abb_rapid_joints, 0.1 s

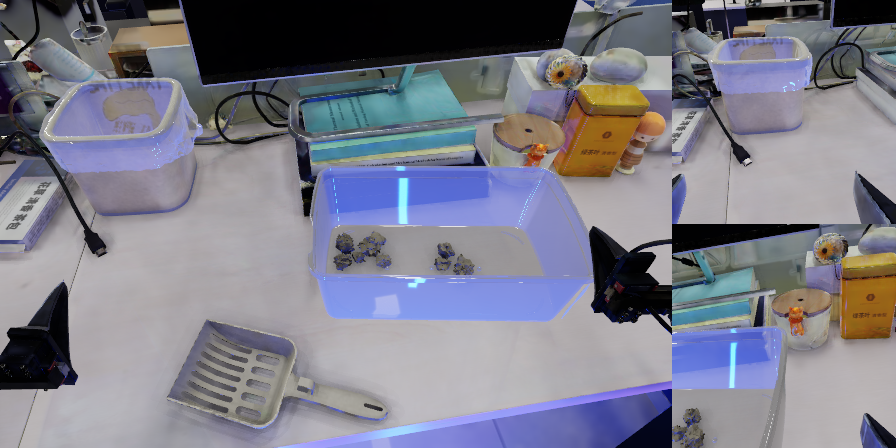R joints 3 17 1 10 2 9, 262 -290 157, 99 4 -14, 2 -99 -16, 88. L joints 1 4 2 0 6 3, 247 288 166, 99 -8 -9, -9 -100 -3, 86. Camera 4 18 473, 70 -4 -71, -8 -100 -2
T_ROB_R: MoveAbsJ [3.2,17.1,1.0,10.5,1.8,9.4], vmax, fine, tool0;
T_ROB_R: g_MoveTo 87.8;
T_ROB_L: MoveAbsJ [0.5,4.0,1.7,-0.4,5.7,2.7], vmax, fine, tool0;
T_ROB_L: g_MoveTo 86.3;

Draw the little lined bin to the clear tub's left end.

T_ROB_R: MoveAbsJ [6.5,18.3,5.1,4.5,1.8,7.6], vmax, fine, tool0;
T_ROB_L: MoveAbsJ [3.8,27.1,6.8,13.9,8.4,3.2], vmax, fine, tool0;
T_ROB_L: g_MoveTo 77.7;
